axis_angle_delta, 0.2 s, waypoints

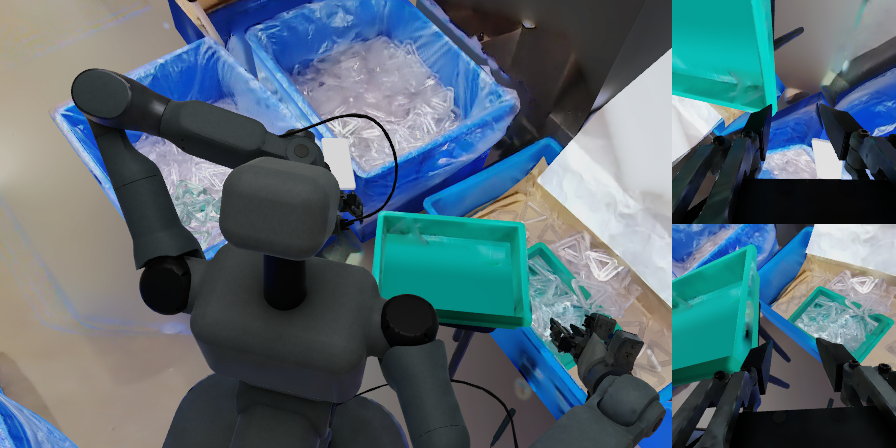R 179 -525 534, 74 19 -65, 3 -97 -24, 44. L 305 -49 569, 26 -30 -92, -13 93 -34, 45. Camera -434 -190 1720, 53 13 -84, 23 -97 0

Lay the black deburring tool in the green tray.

right position: -1.4 -1.2 -2.9; rotation: -0.63 0.21 -0.75 3.3; gripper: 4.5
left position: 0.9 2.5 1.4; rotation: -0.09 -0.89 0.45 0.3; gripper: 4.5
